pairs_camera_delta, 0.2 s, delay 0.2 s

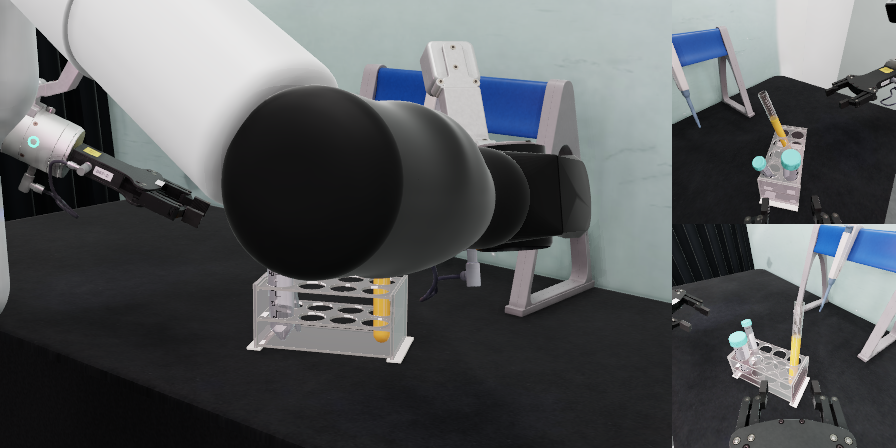R 66 1 1064, -23 8 97, 97 -5 24, 48. L -148 -15 1181, 90 43 9, -2 24 -97, 47. Camera 410, 1 -97 -23

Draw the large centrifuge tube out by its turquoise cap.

R: position x=+0 y=+0 z=+0 rotation rx=+0.0 ry=+0.0 rz=+0.1 grip=-1 | L: position x=+65 y=+21 z=-3 rotation rx=-0.6 ry=-2.8 rz=-1.1 grip=+1
